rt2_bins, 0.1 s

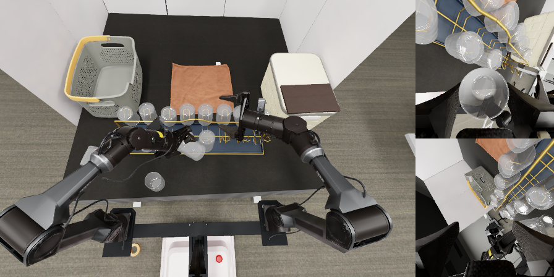R 326 -92 315, 48 81 -33, -59 2 -81, 97. L 249 39 230, 21 -58 -78, 34 -71 62, 67. Camera 0 0 850, 40 -6 -92, -5 -100 4

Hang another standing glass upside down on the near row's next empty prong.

0 128 128 128 128 128 128 6 133 129 133 117 133 135 111
